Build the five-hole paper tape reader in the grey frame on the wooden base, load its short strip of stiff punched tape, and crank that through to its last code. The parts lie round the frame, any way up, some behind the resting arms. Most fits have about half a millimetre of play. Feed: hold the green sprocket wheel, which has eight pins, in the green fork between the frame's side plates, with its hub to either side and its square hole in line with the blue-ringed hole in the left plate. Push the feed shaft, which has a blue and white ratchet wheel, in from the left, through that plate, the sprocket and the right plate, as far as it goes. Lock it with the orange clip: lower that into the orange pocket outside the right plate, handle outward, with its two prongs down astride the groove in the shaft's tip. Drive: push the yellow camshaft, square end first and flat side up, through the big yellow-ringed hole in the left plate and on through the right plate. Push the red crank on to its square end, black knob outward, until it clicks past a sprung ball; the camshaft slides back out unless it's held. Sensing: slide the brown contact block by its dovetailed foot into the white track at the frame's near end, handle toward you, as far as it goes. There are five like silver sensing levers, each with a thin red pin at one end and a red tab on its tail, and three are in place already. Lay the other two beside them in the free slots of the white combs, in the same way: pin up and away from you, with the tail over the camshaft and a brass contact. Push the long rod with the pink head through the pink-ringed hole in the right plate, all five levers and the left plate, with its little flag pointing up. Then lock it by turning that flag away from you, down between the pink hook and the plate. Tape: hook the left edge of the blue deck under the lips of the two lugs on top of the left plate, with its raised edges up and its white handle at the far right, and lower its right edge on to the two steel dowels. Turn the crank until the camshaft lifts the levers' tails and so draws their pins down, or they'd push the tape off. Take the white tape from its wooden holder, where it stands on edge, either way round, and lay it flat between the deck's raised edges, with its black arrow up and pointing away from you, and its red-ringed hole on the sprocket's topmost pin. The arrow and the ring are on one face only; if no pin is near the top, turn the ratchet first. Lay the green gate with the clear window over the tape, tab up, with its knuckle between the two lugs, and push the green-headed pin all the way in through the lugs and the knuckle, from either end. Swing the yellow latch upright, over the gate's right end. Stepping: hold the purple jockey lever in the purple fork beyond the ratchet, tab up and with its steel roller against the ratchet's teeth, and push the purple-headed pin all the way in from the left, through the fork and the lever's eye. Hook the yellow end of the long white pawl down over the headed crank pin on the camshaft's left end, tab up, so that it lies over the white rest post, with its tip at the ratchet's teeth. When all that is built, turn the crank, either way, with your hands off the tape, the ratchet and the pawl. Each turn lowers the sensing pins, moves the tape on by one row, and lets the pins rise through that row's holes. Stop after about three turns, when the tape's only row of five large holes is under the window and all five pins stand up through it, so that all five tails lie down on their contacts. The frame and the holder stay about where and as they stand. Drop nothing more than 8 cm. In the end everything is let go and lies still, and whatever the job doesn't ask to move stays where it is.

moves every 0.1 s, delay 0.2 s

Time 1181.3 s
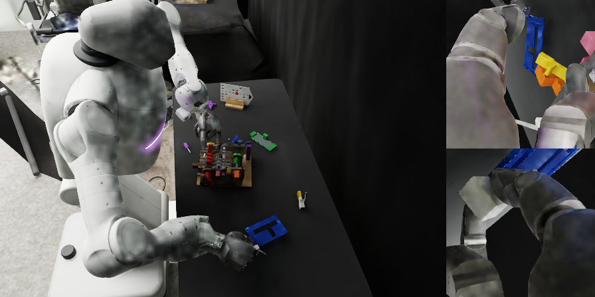C546 R529750379549576543441493580013e444665336 L487719459484542411553580528049e444648563

hold
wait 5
R500495504500498501490 L502500503501501499500
R499491508500497501490 L505500506502502497500
R499490507500497500490 L506500507502503496500
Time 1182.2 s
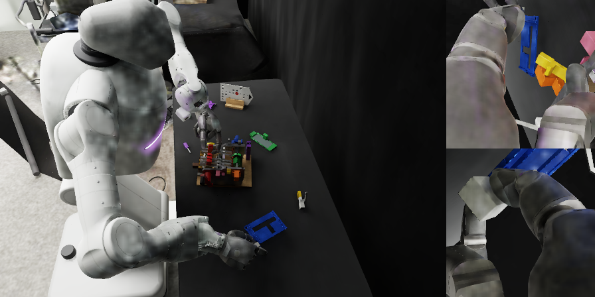C546 R529748380548576544439492579013e443662335 L487719460483542411553580528049e444647563

R499490507501496500490 L505500507502503497500
R500489508501496501490 L506500507502503497500e504490500
R500489508501496501490 L506500507502503497500e505490500
R499489508501496500490 L506498507501503496500
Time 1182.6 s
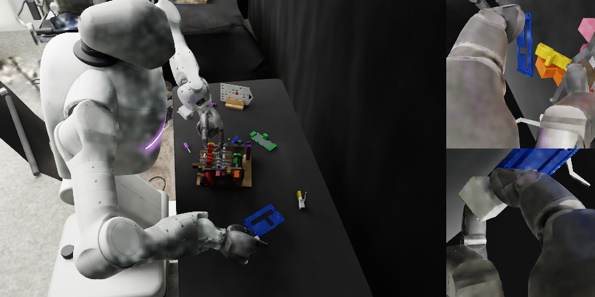C546 R529744383545576547435491576013e442660334 L489719462482545413557577528049e444646564

R499490507 L505499507501503497500
R500491508500497500490 L506500507502503497500
R499492509500495501490 L506500507502503497500
R499491509500495501490 L506500508502503497500
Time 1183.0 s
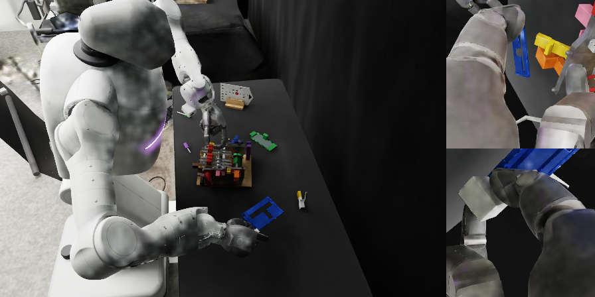C546 R529739387542575551431490572013e441658333 L492719466480549415563573527049e444643564

R499490510500495500490 L506500508502503496500
R499491510501496500490 L506500507502503497500
R500491509501496500490 L506500508502503497500e503491500
R500491510500495500490 L506499508502503496500e503491500
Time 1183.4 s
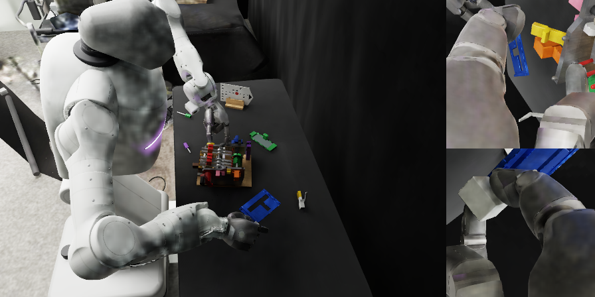C546 R528735392537575554426489566013e441656332 L494719469478552417567570526049e445641564

R499492508500496500490 L505498506502503497500
R499492508500496501490 L505500507502503498500
R499492510500495501490 L507500508502503497500
R499492511500495500490 L507500508503504497500
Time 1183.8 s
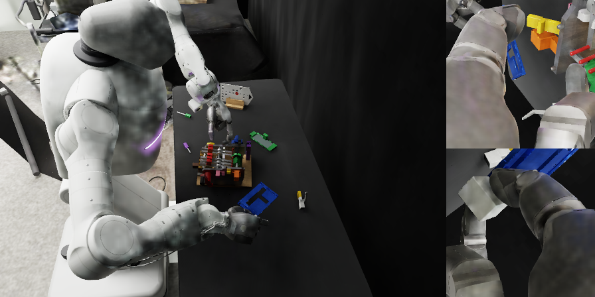C546 R528731396533575557422488561013e441655332 L497719472477555420571566525049e445639564

R499492511500495500490 L506500509503504497500
R499492511500495500490 L506499509502504497500
R499492511500495500490 L507499509503503497500
R499492511500495500490 L507500508503503497500
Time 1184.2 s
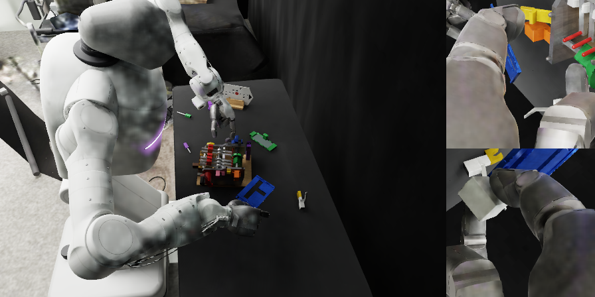C546 R527728400529576559418488556013e441655332 L499719475475559423575562523049e445638565

R499493511500495500490 L507500509503504497500
R499493512500494500490 L507500510503504497500
R499493513500494500490 L507499510503504497500
R499494512499495500490 L507499510503504497500
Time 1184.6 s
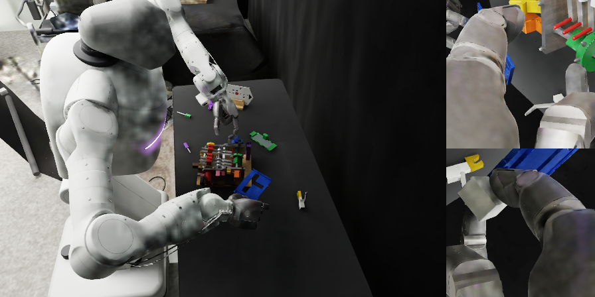C546 R527725405524576561414487549013e441655332 L502719479474563427579558522049e446636565

R499494512499494500490 L508500510503504497500
R499493512500494500490 L508500510504504497500
R500495509500496500490 L505499507503503498500
R499496510499496500490 L502500503
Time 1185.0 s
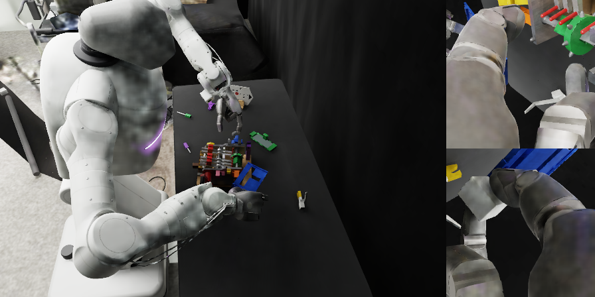C546 R526723410518576562410487541013e443655332 L505719483472568432582554520049e446635565

R499496512499495500490
R499496513499494500490
R499495513499494500490
R499495513499494500490
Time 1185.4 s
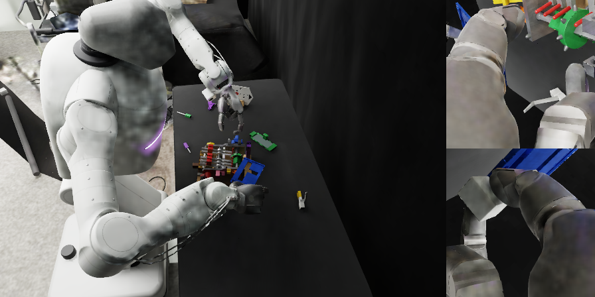C546 R526720415512577563407488534013e445655333 L506719484472569433583552519049e446634564

R499495513499494500490
R499496513499494500490
R499498514498494500490
R499498514498494500490
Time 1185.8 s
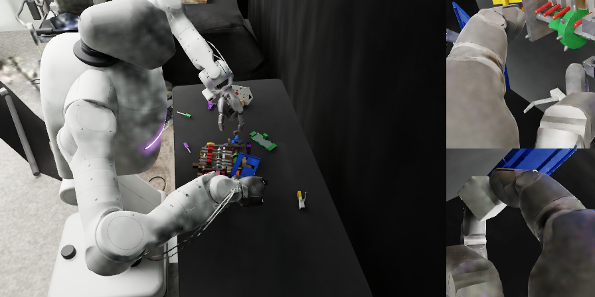C546 R525718421506578562404488525013e448656335 L506719485472569433583552519049e446634564

R499498513498494500490
R499498513498494499490
R499498512499494499490
R498499512499494500490
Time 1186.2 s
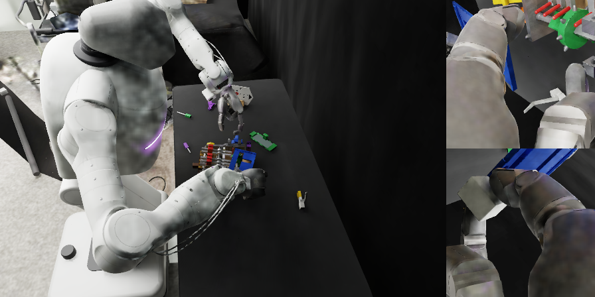C546 R525718427501580560402489517013e451657336 L506719485472569433583552519049e446634564

R498501513498494500490
R499501514497494500490
R499501514498494500490
R499501513498495499490
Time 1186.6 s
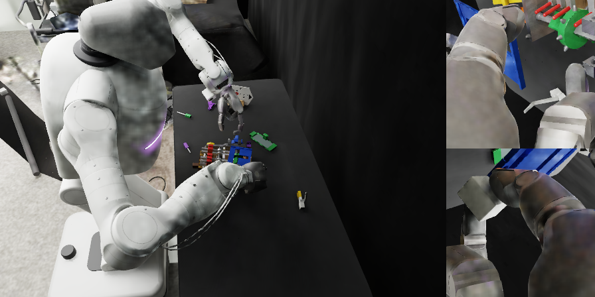C546 R524718432495582558401489508013e454658339 L506719485472569433583552519049e446634564

R498501512498495499490
R499500506
R500502505499498500490
R500505506
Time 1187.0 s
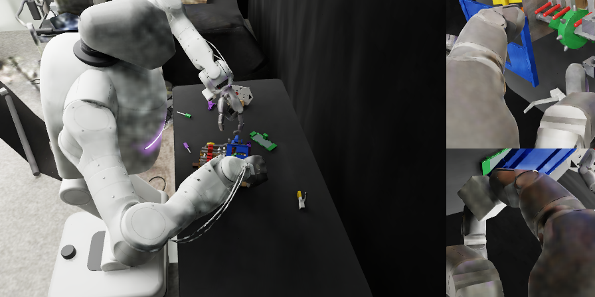C546 R524718437493583556401490502013e458659341 L506719485472569433583552519049e446634564

R499506507499498500490
R499506506
R499505505499498500490
R500504505
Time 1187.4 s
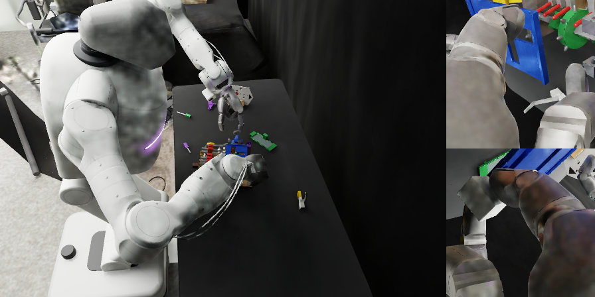C546 R524720439491584554400490499013e460660343 L506719485472569433583552519049e446634564

R500503505
R500503504499499500490
R500504503
R500503503500499500490
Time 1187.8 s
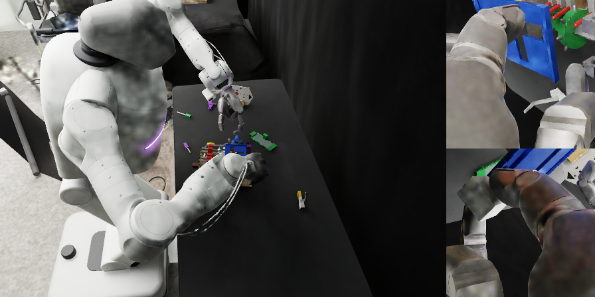C546 R524721441490584553401490497013e461661344 L506719485472569433583552519049e446634564

R499503503
R499503503499499500490
R500503502
R500502502
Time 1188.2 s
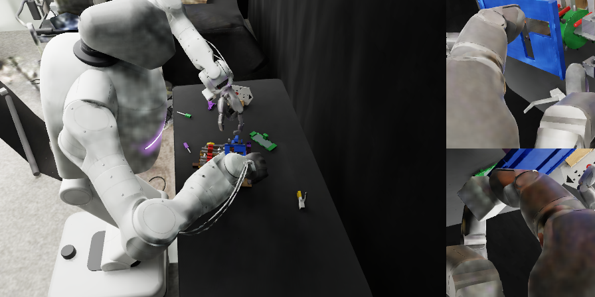C546 R524723443489584553401490496013e462661345 L506719485472569433583552519049e446634564

R500502503500499499490
R500503503
R499503503499499500490
R499503503
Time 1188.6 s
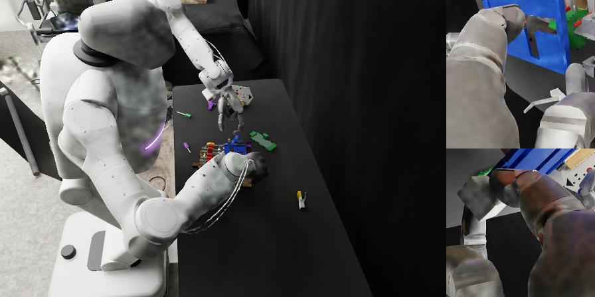C546 R524723444489585552401491495013e463662346 L506719485472569433583552519049e446634564

R500502502
R500502502500499500490
R500502501
hold
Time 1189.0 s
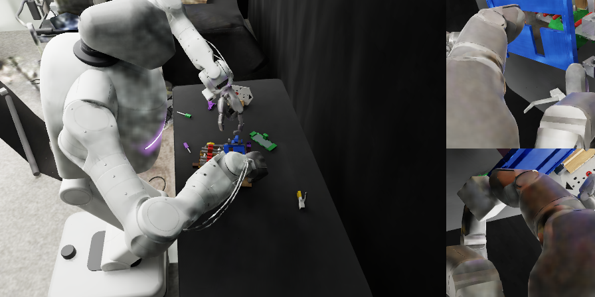C546 R524724445489585551401491494013e463662347 L506719485472569433583552519049e446634564

hold
hold
R499500502498503499490
R498500503496505499490
R498500503496506499490
